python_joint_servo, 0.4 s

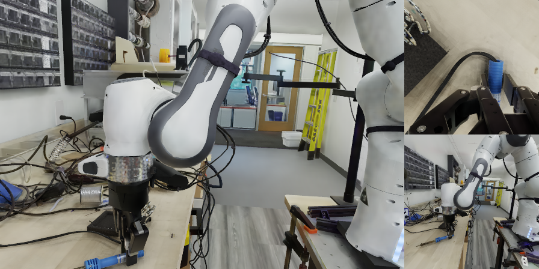R joints 7 27 2 -127 -2 155 -26, 538 93 14, 0 0 -100, -60 80 0, 25. Camera 381 574 371, 5 -98 -21, -100 -6 5
arm.servo_j([0.128, 0.479, 0.042, -2.219, -0.041, 2.713, -0.445])
arm.gripper.move(0.025)

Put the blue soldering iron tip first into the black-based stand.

arm.servo_j([0.122, 0.442, 0.048, -2.225, -0.040, 2.680, -0.457])
arm.gripper.move(0.000)
